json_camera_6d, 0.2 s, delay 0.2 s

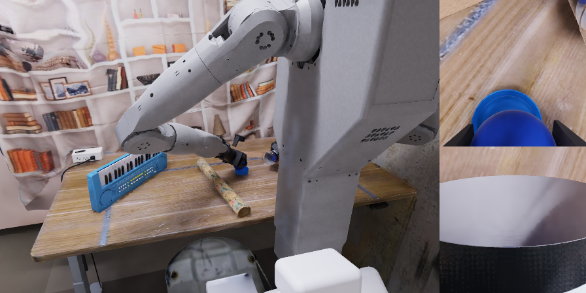R 272 60 1468, -49 70 53, -57 -71 41, 65. L 95 73 1391, 52 37 77, 74 26 -62, 56. Camera 678, 0 -92 -40
{"right": {"position": [0.272, 0.060, 1.468], "rotation": [-0.661, 0.101, -0.743, -0.570, -0.712, 0.410], "gripper": 0.065}, "left": {"position": [0.095, 0.073, 1.391], "rotation": [0.432, -0.893, 0.130, 0.735, 0.264, -0.624], "gripper": 0.056}}

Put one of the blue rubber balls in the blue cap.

{"right": {"position": [0.272, 0.060, 1.468], "rotation": [-0.661, 0.102, -0.743, -0.570, -0.712, 0.410], "gripper": 0.050}, "left": {"position": [0.106, 0.076, 1.416], "rotation": [0.422, -0.899, 0.120, 0.736, 0.262, -0.624], "gripper": 0.048}}
